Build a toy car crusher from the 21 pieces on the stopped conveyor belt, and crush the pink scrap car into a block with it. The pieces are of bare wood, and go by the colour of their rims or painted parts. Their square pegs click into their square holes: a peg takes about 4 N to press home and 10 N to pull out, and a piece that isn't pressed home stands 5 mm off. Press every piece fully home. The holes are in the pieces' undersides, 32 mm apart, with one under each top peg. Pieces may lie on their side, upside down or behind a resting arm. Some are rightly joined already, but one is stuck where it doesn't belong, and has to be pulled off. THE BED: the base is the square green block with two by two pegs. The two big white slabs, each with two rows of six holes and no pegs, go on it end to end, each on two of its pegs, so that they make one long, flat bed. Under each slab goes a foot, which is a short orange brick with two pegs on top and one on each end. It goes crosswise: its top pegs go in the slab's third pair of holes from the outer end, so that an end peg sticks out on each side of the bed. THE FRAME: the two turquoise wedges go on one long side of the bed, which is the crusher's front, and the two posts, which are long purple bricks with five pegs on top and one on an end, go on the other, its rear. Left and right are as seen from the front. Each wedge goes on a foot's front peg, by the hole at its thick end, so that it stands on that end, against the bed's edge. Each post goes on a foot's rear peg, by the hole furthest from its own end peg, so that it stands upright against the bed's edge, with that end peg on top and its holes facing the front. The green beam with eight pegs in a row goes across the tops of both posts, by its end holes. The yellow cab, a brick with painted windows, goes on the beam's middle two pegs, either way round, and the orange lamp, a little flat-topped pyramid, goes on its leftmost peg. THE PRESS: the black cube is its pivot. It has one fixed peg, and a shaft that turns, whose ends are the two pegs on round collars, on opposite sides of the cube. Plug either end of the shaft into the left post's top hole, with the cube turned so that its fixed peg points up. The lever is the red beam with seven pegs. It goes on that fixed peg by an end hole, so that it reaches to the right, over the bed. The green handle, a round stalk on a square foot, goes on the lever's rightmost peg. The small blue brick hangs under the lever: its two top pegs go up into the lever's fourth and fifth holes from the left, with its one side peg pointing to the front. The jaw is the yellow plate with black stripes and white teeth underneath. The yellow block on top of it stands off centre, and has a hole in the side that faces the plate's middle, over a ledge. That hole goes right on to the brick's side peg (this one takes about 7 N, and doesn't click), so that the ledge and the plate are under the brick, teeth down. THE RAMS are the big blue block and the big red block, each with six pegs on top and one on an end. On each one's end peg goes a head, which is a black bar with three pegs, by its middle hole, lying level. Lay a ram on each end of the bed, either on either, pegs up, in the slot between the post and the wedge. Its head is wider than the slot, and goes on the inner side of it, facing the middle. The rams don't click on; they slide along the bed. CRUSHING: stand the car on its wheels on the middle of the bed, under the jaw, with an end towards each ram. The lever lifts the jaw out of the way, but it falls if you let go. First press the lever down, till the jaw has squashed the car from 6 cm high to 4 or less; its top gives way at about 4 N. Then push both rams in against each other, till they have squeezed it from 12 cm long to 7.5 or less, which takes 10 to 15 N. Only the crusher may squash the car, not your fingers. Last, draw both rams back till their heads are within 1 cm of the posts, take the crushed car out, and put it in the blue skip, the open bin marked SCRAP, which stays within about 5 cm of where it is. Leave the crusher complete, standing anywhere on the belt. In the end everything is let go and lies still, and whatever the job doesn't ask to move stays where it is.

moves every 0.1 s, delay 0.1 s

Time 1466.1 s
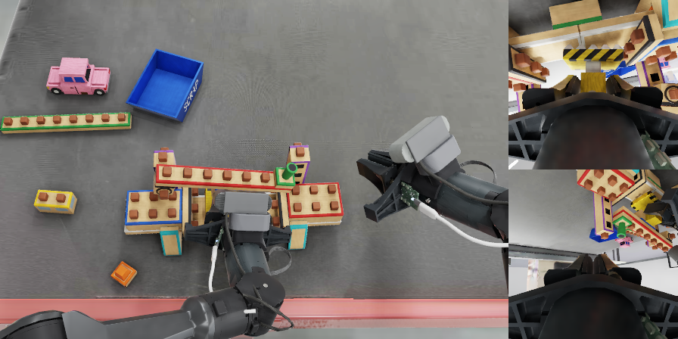C563 R545652336445556561423494436000 L495686333484552584403478495031

R508498508502504498500 L497505497500499504490
R508498508502504498500 L496505497499499504490
R508498508502504498500 L496505497499499504490
R508498508502504498500 L496505497500499504490
R508498508502504498500 L497505497500499504490
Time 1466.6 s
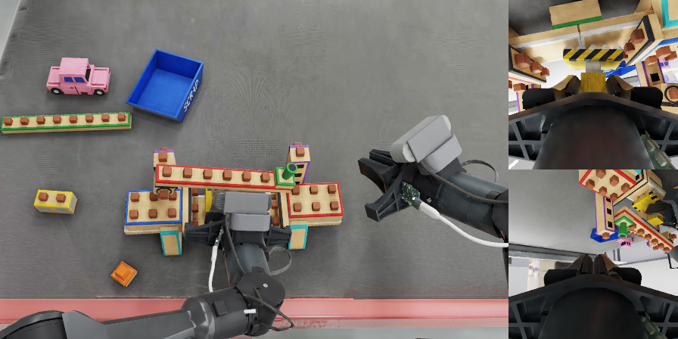C563 R545652336445556562423495436000 L495686333484552584403478495031

R508498508503504498500 L496505497499499504490
R508497508503504499500 L496505497499499504490
R508497508503504499500 L496505497500499504490
R507498508502503499500 L496505497500499504490
